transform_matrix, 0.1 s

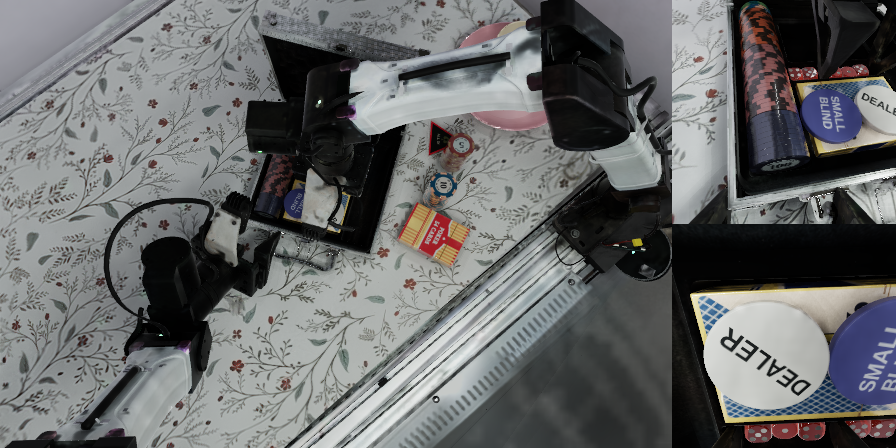R 303 -91 32, 0 0 -100, 84 55 0, 51. L 316 52 31, 27 -80 -53, -92 -38 11, 62. Camera 107 62 767, 18 -14 -97, -65 -76 -1
right matrix: -0.546 0.838 0.000 0.303 0.838 0.546 -0.003 -0.091 -0.002 -0.001 -1.000 0.032; gripper: 0.051
left matrix: 0.290 -0.919 0.268 0.316 -0.459 -0.379 -0.803 0.052 0.840 0.110 -0.532 0.031; gripper: 0.062

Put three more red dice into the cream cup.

right matrix: -0.550 0.835 -0.009 0.302 0.835 0.550 -0.017 -0.092 -0.009 -0.017 -1.000 0.026; gripper: 0.050
left matrix: 0.326 -0.908 0.264 0.314 -0.460 -0.397 -0.794 0.055 0.826 0.138 -0.547 0.027; gripper: 0.045
